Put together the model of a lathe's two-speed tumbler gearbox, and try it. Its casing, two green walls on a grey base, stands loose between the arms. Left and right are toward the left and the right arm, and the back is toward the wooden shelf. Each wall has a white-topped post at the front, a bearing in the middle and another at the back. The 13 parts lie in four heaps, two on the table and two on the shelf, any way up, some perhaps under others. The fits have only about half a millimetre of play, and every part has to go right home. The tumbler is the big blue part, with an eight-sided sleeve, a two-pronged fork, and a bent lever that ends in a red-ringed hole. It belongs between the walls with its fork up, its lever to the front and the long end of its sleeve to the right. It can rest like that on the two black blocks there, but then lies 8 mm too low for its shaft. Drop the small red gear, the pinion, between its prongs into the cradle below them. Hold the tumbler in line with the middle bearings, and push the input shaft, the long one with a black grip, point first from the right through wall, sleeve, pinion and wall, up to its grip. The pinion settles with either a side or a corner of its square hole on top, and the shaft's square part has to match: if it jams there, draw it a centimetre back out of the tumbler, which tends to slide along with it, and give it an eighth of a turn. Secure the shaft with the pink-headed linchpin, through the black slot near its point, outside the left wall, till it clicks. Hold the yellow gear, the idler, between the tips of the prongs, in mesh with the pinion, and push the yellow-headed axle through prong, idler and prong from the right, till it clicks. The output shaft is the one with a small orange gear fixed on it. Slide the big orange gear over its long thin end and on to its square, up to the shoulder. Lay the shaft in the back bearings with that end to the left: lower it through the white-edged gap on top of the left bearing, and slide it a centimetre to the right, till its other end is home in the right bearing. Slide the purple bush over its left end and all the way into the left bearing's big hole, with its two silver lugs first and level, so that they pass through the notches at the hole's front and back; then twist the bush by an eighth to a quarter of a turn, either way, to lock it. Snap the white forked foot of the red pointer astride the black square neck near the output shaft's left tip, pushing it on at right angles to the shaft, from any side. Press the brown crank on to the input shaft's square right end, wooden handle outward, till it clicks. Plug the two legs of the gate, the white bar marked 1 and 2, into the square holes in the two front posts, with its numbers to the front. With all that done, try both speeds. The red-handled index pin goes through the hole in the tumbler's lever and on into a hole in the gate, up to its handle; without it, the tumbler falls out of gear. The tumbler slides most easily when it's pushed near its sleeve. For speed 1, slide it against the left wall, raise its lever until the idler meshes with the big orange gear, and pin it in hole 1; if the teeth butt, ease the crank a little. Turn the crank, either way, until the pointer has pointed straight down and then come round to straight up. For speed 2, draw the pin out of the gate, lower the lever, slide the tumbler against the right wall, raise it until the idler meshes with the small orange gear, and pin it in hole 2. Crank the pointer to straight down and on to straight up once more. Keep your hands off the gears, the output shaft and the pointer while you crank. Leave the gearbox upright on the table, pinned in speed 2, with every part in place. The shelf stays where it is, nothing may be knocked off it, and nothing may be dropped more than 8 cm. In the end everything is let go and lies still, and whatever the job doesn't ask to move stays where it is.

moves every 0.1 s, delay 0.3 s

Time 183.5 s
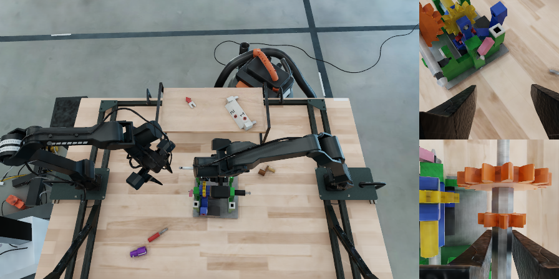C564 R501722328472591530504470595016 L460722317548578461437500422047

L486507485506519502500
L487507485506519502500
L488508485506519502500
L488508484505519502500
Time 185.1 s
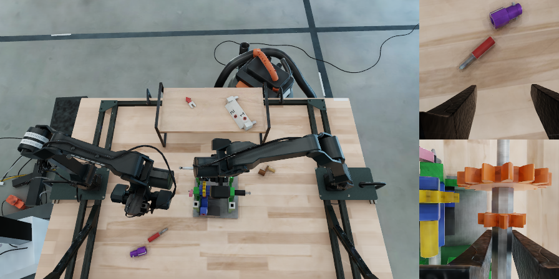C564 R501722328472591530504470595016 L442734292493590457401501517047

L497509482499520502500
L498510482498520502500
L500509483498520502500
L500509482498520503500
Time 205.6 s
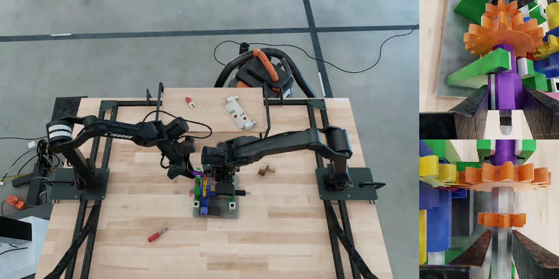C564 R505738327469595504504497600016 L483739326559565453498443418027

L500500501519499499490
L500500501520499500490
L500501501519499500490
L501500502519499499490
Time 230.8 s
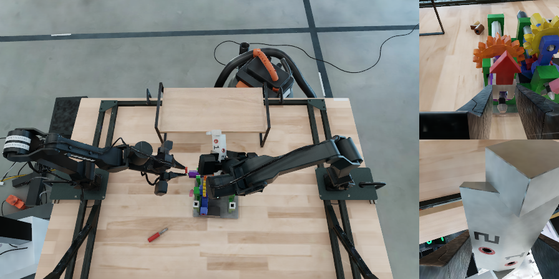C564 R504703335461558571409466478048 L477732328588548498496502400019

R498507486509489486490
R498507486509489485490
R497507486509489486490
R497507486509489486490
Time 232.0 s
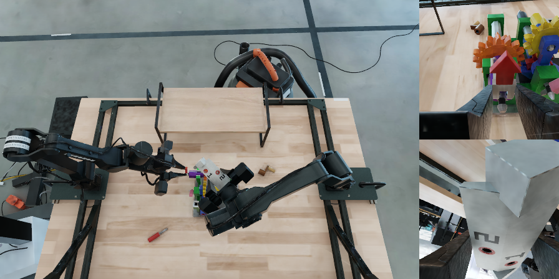C564 R502712318460555573431535436048 L477732328588548498496502400019

R498510487510489486490
R498511488510489487490
R497511488510489487490
R497512488510489486490
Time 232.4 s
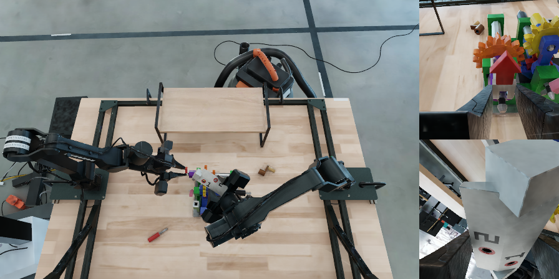C564 R501715313459554574448553433048 L477732328588548498496502400019

R498511488511489486490
R498511489510490488490
R498509491508492490490
R498508493507494492490
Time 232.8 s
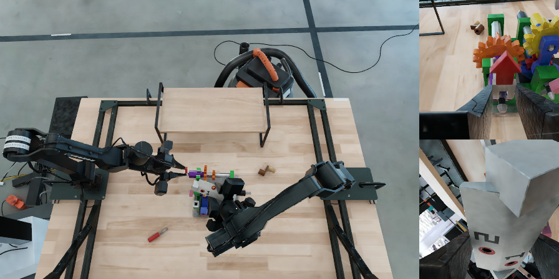C564 R500720308458552574473571435048 L477732328588548498496502400019

R499504496504496495490
R499504497503497496490
R500504497503497496490
R499504496504496496490
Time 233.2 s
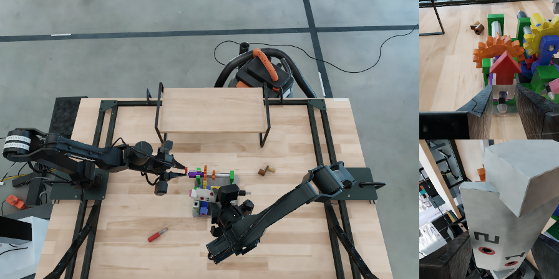C564 R500723305457550575486579440048 L477732328588548498496502400019

R499505496504496496490
R499504497503497496490
R500504497503497496490
R500503497503498496490
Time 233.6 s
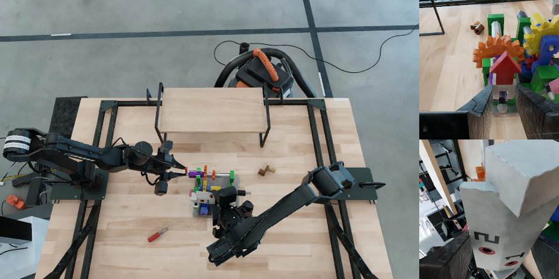C564 R500725304456549575493582443048 L477732328588548498496502400019

R500502498502499498490
hold
hold
hold
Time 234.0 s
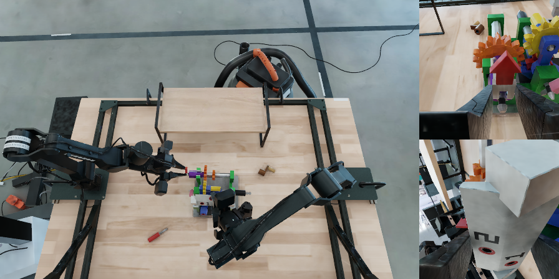C564 R499726303456549575500584446048 L477732328588548498496502400019

hold
L500501501
L499504501499499499490
L499506501498499500490
L499504500
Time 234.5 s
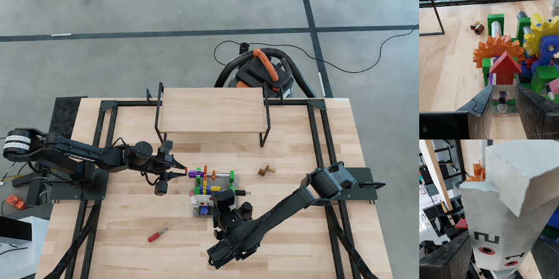C564 R499726303456548575500584446048 L477732328588548498496502400019

L500503500
L500504499
L500506500
L500500500
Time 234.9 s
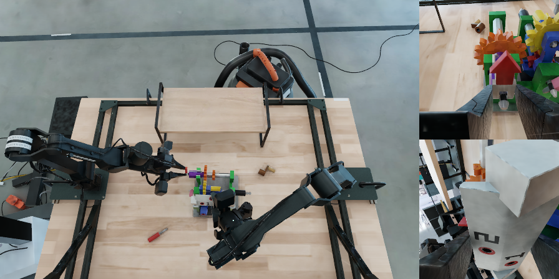C564 R499726303456548575500584446048 L477733328588548498497501400019

L500500500
L500500500
hold
hold
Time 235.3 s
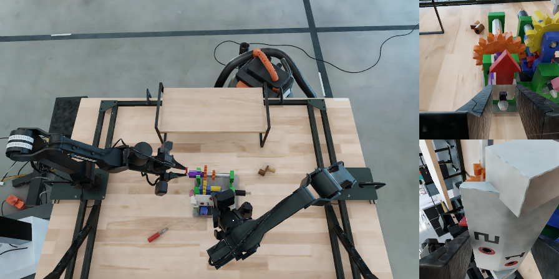C564 R499726303456548575500584446048 L477734328588548497497501400020

L500501500
L500503500
L499505500
L500506500
L500500500
L500500500
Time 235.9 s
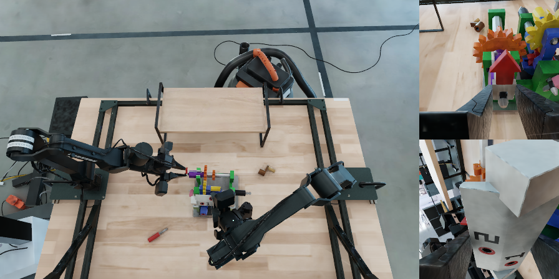C564 R499726303456548575500584446048 L477734328588547498497501400020

hold
hold
hold
hold
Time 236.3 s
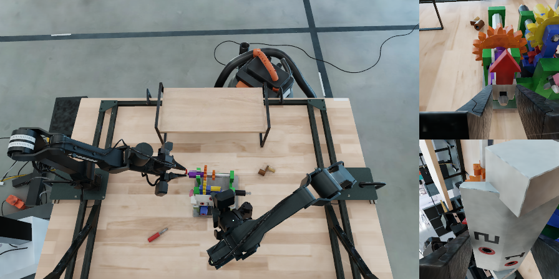C564 R499726303456548575500584446048 L477735328588548497497501400020

L500503500
L500504500
L500505500
L499504500
L497504500
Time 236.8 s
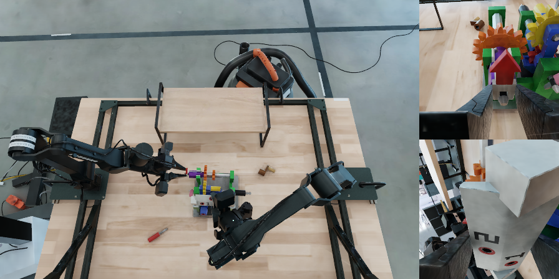C564 R499726303456548575500584446048 L477736328588548498497501400020

L498504500
L498505500
L499505500
L499503500
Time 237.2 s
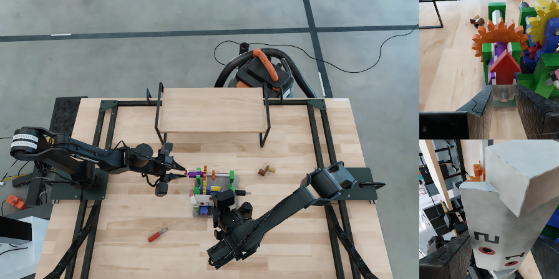C564 R499726303456548575500584446048 L477737328588547498497501400020

L499502500
L499502500
L499502500
L499503499
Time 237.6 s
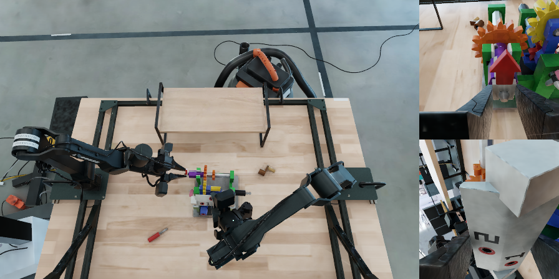C564 R499726303456548575500584446048 L477737328589546497496501400020

L499502500
L499503500
L499503500
L499502501
L499504500
L499506500
L499507500
L500500500500500500490
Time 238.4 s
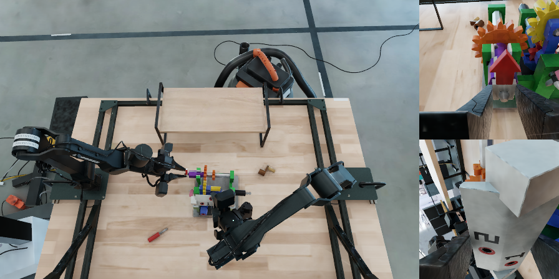C564 R499726303455548575500584446048 L477737328589546497497501400020

L500500500
L499502500
L498502500
L498500500
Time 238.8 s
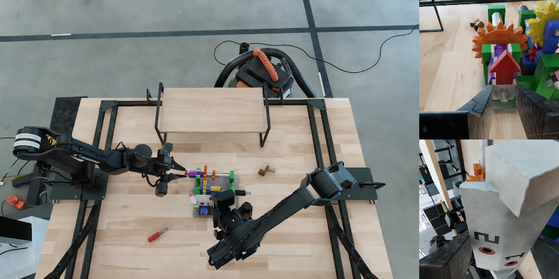C564 R499726303455548575500584446048 L477737328589545497496501400020

L498502500
L498503501
L498502501
R502500501 L498502500
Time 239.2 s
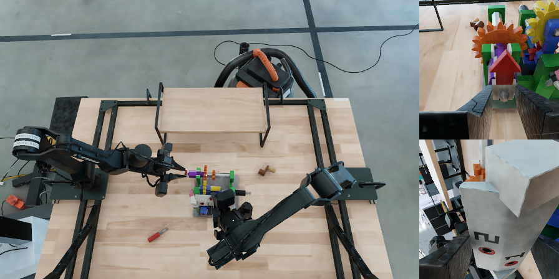C564 R499726303455548575500584446048 L477737328589545497496501400020

R503501500501500501490 L498502499
R502504501 L499502500
R500505500 L499503500
R500505500 L499502500
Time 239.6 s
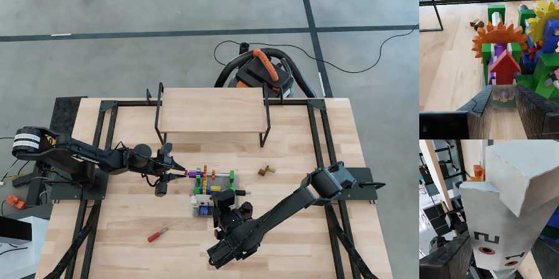C564 R500726303455548576499584446048 L477737328589545497496501400020

R500506500 L499502500
R500506501
R500506500 L499502500
R500506500
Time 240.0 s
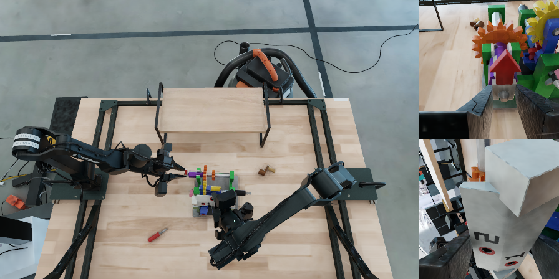C564 R500727303455547576498584446048 L477737328589545497496501400020

R500506500
R500506501
R500506500 L499502500
R500507501 L499502500
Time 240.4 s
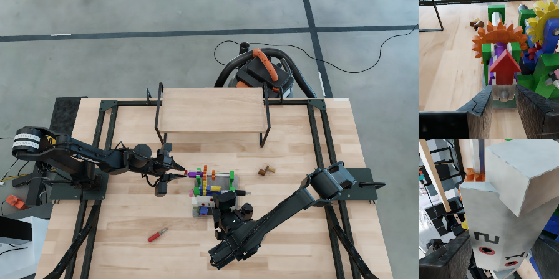C564 R500729303455547576498585447048 L477737328589545497496501400020

R500508501 L499502500
R500506501
R500506501 L499502500
R499507501
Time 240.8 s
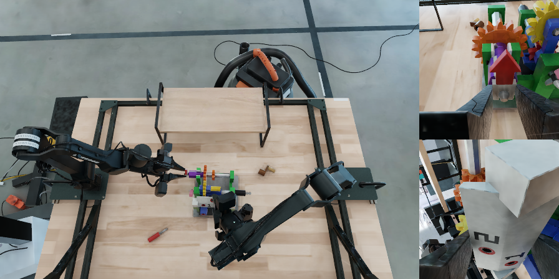C564 R500731303455547576499585447048 L477737328589545497496501400020

R500507501 L499502500
R500504501
R500502501 L499502500
L499502500
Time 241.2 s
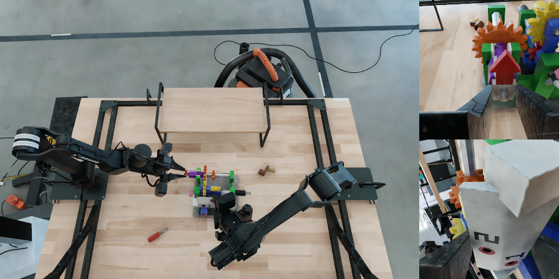C564 R500733303455547576499585447048 L477737328589545497496501400020

L499502500
L499502500
L499502500
L499502500
hold
L499502500
R500501500 L499502500500500501514
R500503500 L499502500500500501513
R500502500 L499502500500500501510
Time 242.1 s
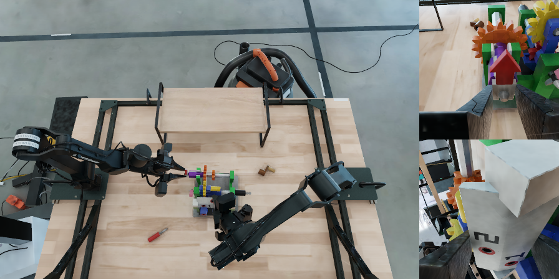C564 R500734303455547576499585447048 L477737328589545497496501400020

R500502500 L501497501
R500502500 L492492501
R500502500 L482489501
R500502500500500500514 L475493490499496504500
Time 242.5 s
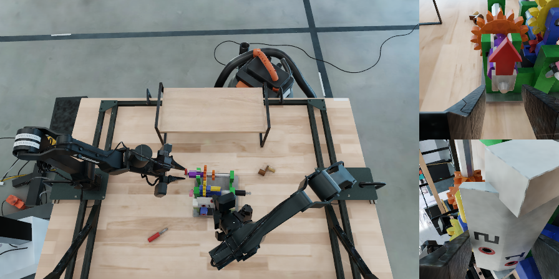C564 R500734303455547576499585447048 L476739328588548497496501400031

R500502500500500500513 L474498480497493509500
R500502500500500500511 L479504472496491512500
L484508470496490512500
L490506474498493509500
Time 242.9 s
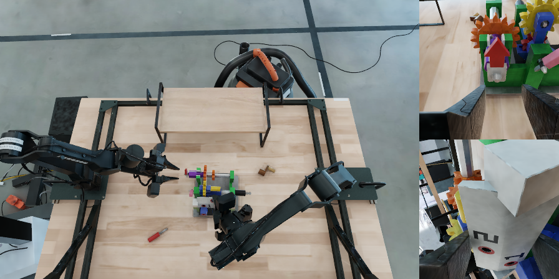C564 R500734303455547576498585447054 L469736326587550499499501400031

L489506476498493508500
L488508472497492510500
L488508471497493509500
L488508471497492509500
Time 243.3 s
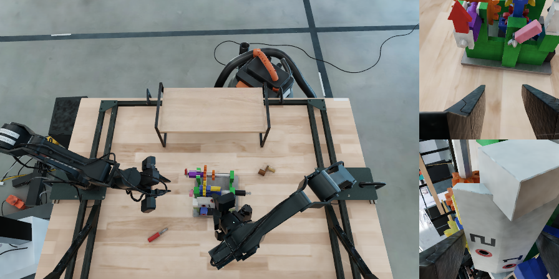C564 R500734303455547576499585447060 L462738316578562507511498401031

L487510469497492510500
L487508470497493510500
L487508470497492510500
L486509468497492510500
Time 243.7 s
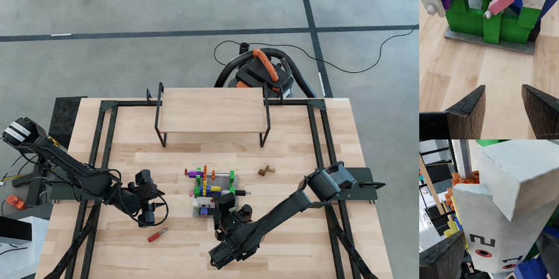C564 R500734303455547576499585447060 L457742304568572513522497402031

L487508470497493509500
L488508472497492510500
L489507473498493510500
L490506476498494508500
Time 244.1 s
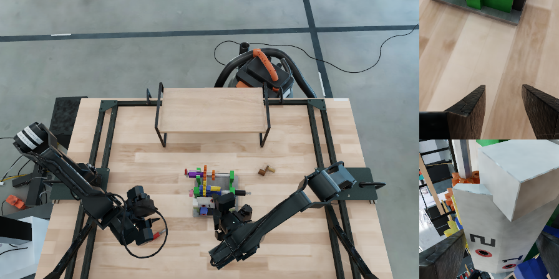C564 R500734303455547576499585447060 L451745292555581517533497406031

L493504484498496506500
L495503486498497505500
L495503487498496505500
L495503488499496504500
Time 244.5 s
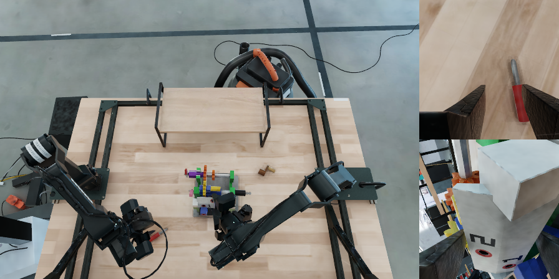C564 R500734303455547576499585447060 L447748282543588520543500410031

L496503491499497504500
L497502493499498503500
L497501494499498503500
L498501495
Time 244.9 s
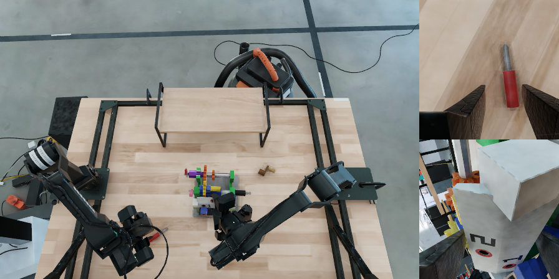C564 R500734303455547576499585447060 L445749278537591521547501412031

L497501495500499502500
L498501495499499502500
L498501495499498502500
L499501497
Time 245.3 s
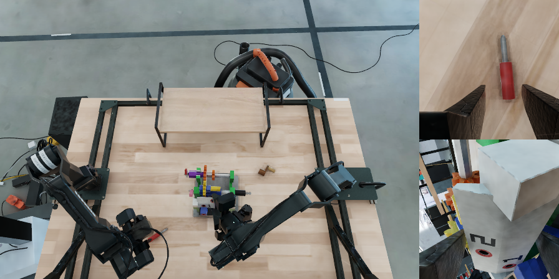C564 R500734303455547576499585447060 L444750276534592521549502413031

hold
hold
hold
hold
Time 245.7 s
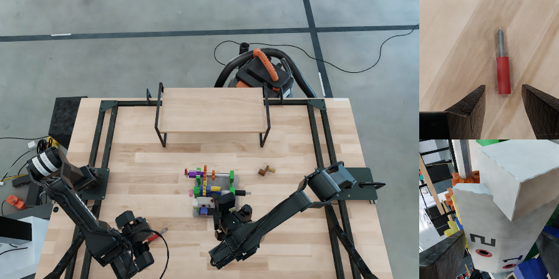C564 R500734303455547576499585447060 L443750275532592521551503414031

R506495491 L506513502500498500500
R511490482 L512527505500495500500
R509492487 L509521504500496500500
R508493493496504504500 L505514503
R510491496491507507500 L504513502
R511490498488509510500 L503512503
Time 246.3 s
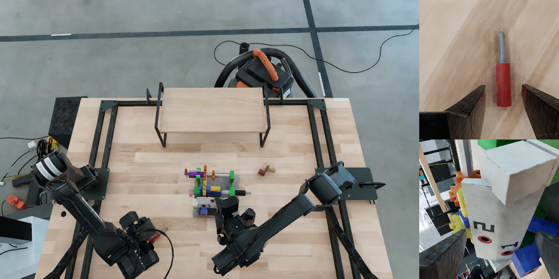C564 R503732299455547576498585447060 L446756276531592522554502416031

R509493503488510511500 L502508501
R508494506488511512500 L501505501500501500475
R508495506488511512500 L500503501500500500475
R508496506487510511500 L500501501500500500485
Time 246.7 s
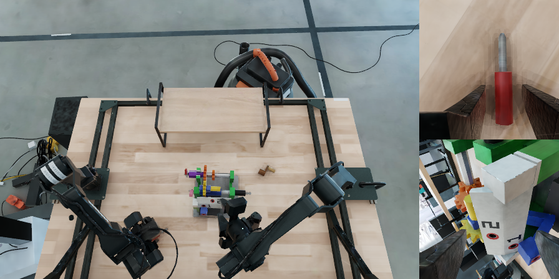C564 R506729297457551575484577439060 L447761277531592523555502416031

R508496505487510511500 L500501501500500500492
R509495506488511511500 L499501501501500500492
R509495507489512512500 L499500500500500500492
R509497507488512512500 L500492501
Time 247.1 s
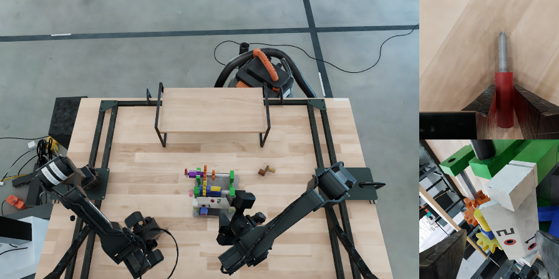C564 R509727300459556572463562431060 L448761277531593522554502416015

R509496506488511511500 L500485501
R509497506488511511500 L500478500
R509497506488512511500 L500476499
R509497507489512511508 L500485499
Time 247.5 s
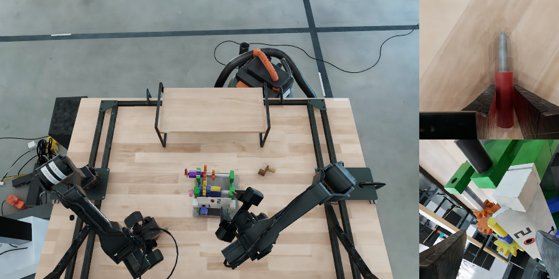C564 R512725302461561570442543430060 L448760277531593522554502416015

R510497508489512511508 L501494499
R510497507489512512505
R510498507488512511500
R510499507488512511500
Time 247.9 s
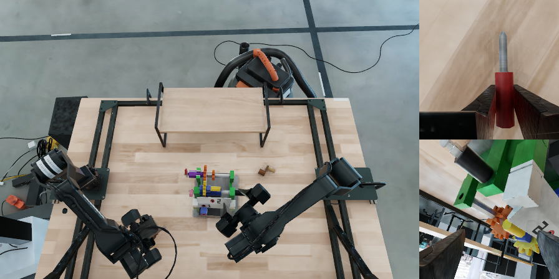C564 R516723304463565566426523436065 L447753277531593522554502416015

R509499507488513511500
R509499506489513511500
R510499507489513511500
R510499508489513511500
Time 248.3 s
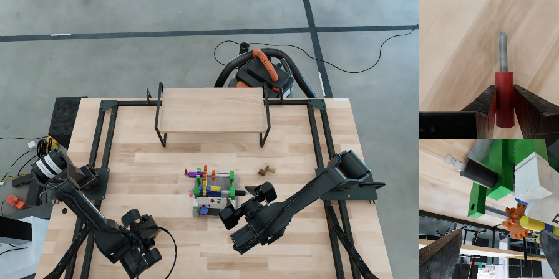C564 R520722307463569562415501448067 L447753277531593522554502416015

R510500508489513510500
R510500507489512510500
R510501507489512510500
R510501507490512510500
